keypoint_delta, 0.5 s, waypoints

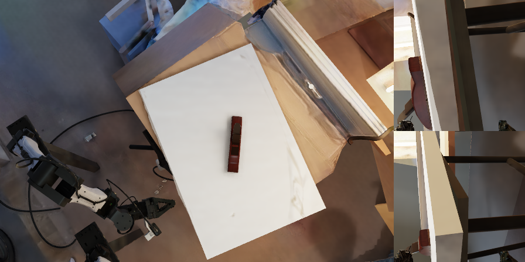R 4 1392 -210, 80 21 57, -18 98 -11, 47. L -93 1395 -3, 95 24 22, -25 97 2, 47. Camera 1406, 0 98 18, 100 0 0

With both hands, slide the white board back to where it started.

R496500505492488511495498512 L504498496505492499498481506
